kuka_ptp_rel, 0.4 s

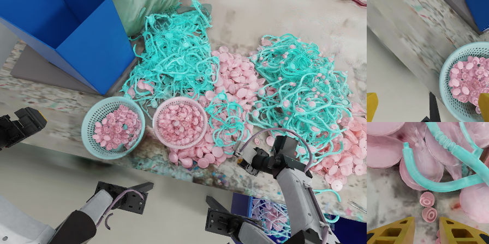R joints -13 89 45 -41 -23 -81, 259 -220 32, 16 37 -91, 94 -35 2, 21. L joints 58 76 98 -85 6 10, 160 450 310, 33 32 -89, 72 -69 1, 94. Camera 151 3 752, 27 6 -96, 22 -98 0

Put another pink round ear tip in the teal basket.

R: PTP_REL {A1 0.05, A2 3.08, A3 0.12, A4 1.74, A5 0.03, A6 0.19}
R: GRIP(20.6)
